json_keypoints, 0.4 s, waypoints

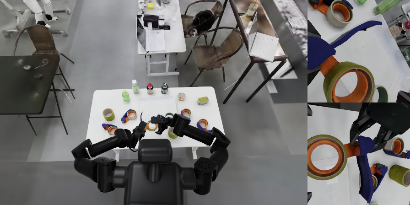R 417 6 188, 16 56 -81, 98 -3 18, 107. L 398 124 149, 67 -12 -73, -40 -89 -22, 43. Camera -100 -17 1474, 49 3 -87, 3 -100 -2
{"right": {"points": [397.3, -60.6, 286.0, 354.8, 7.8, 176.9, 479.2, 4.5, 199.7]}, "left": {"points": [317.1, 138.4, 236.5, 385.4, 95.7, 142.2, 410.7, 151.7, 156.2]}}

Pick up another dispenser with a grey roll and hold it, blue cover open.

{"right": {"points": [405.1, -99.5, 284.1, 367.4, -26.9, 177.1, 487.5, -39.2, 196.3]}, "left": {"points": [335.5, 156.1, 267.2, 420.5, 154.4, 181.9, 428.6, 169.7, 191.9]}}
